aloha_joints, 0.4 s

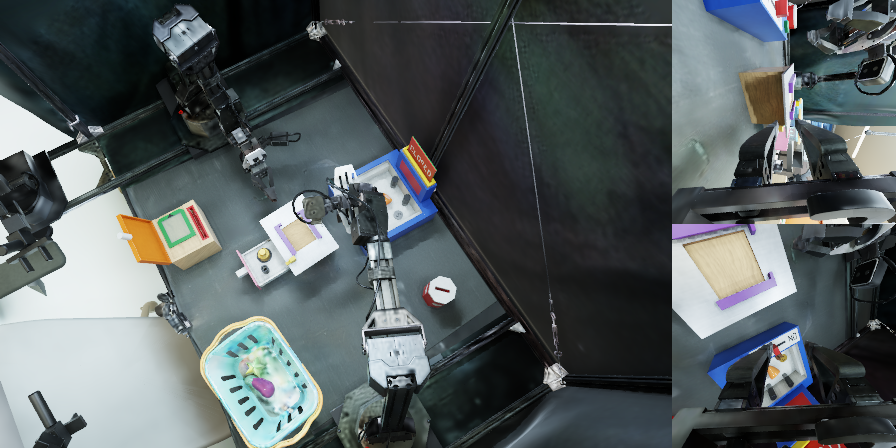R joints -26 20 -4 21 51 -109, 174 36 147, -9 47 -88, 29 86 43, 46. L joints 16 10 77 11 -76 -90, 41 135 102, 7 -98 -21, 1 -21 98, 25. Camera -33 -301 1193, 15 26 -95, 86 -50 0
[0.276, 0.168, 1.344, 0.200, -1.323, -1.576, 0.41, -0.447, 0.345, -0.068, 0.372, 0.898, -1.907, 0.76]

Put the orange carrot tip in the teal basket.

[0.276, 0.168, 1.344, 0.200, -1.323, -1.576, 0.44, -0.510, 0.463, -0.279, 0.251, 1.116, -2.060, 0.78]
